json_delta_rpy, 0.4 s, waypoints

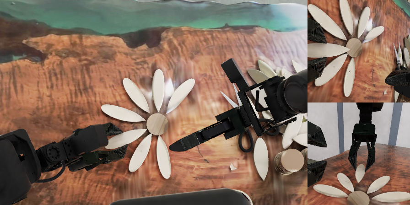R 225 -39 124, -31 88 -35, 17 -31 -93, 28. L 258 87 33, 19 -62 -76, -95 -30 1, 29. Camera 160 14 1187, 16 -1 -99, -7 -100 0

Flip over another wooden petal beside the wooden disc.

{"right": {"position": {"x": 1.2, "y": 3.0, "z": 5.1}, "rotation": {"roll": -1.1, "pitch": -1.6, "yaw": 3.1}, "grip": 0.31}, "left": {"position": {"x": 5.1, "y": 1.8, "z": -20.8}, "rotation": {"roll": 1.3, "pitch": 0.6, "yaw": 1.7}, "grip": 0.42}}
